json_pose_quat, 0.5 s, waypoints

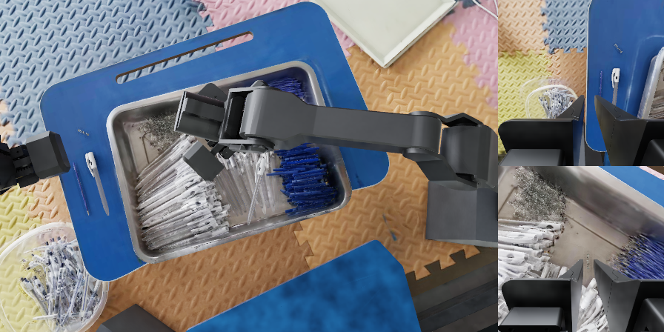R 330 47 37, 32 15 -94, 41 -91 0, 13. L 366 374 119, 14 0 -99, -5 -100 -1, 13. Camera 137 81 761, 16 -7 -98, -38 -92 0
{"right": {"position": [0.330, 0.047, 0.037], "rotation": [0.039, -0.962, -0.206, -0.173], "gripper": 0.013}, "left": {"position": [0.366, 0.374, 0.119], "rotation": [0.001, -0.997, 0.025, -0.069], "gripper": 0.013}}

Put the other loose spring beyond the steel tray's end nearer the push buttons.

{"right": {"position": [0.334, 0.048, 0.013], "rotation": [0.039, -0.962, -0.208, -0.171], "gripper": 0.014}, "left": {"position": [0.366, 0.374, 0.120], "rotation": [0.002, -0.997, 0.025, -0.069]}}
